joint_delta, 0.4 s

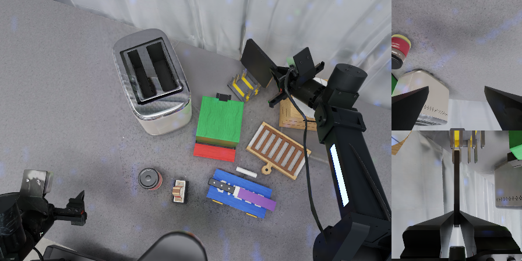R joints 2 139 110 -6 -44 -27, 616 -106 183, 55 72 -43, -79 61 0, 8. L joints 19 31 28 -51 5 7, 176 297 189, 55 11 -83, -19 98 1, 83. Camera 245 5 797, 25 7 -97, 27 -96 0

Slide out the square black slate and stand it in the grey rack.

R498513490537484501492 L500500500500500500501
